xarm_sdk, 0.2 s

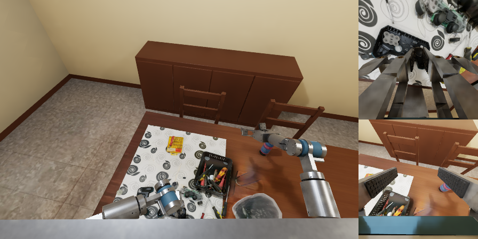R 636 -396 304, 75 0 -66, 1 -100 1, 93. L 298 -2 55, 2 -17 -99, 12 -98 17, 17. Base. Camera 54 -1 1040, 66 -1 -75, 0 -100 0
right.set_servo_cartesian([635.9, -396.2, 303.6, 179.3, -48.4, 0.9])
right.set_gripper_position(844)
left.set_servo_cartesian([297.9, -2.4, 55.1, 170.2, -0.1, 7.2])
left.set_gripper_position(156)
base.move(0.0, 0.0, 0.0)

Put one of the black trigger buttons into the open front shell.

right.set_servo_cartesian([635.9, -396.3, 303.6, 179.4, -48.4, 0.8])
right.set_gripper_position(850)
left.set_servo_cartesian([297.9, -3.9, 55.2, 170.2, -0.1, 7.2])
left.set_gripper_position(0)
base.move(0.0, 0.1, 0.0)
